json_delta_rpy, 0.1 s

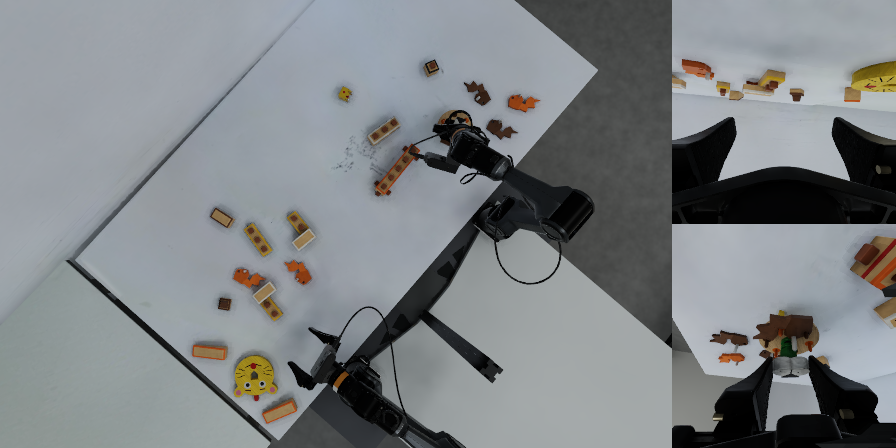R 246 -393 95, 21 -45 -87, 91 42 0, 45. L 170 319 91, 88 12 -46, -18 98 -7, 100. Camera 284 52 1340, 3 -3 -100, -75 -66 0

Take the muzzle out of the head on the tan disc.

{"right": {"grip": 0.00}}
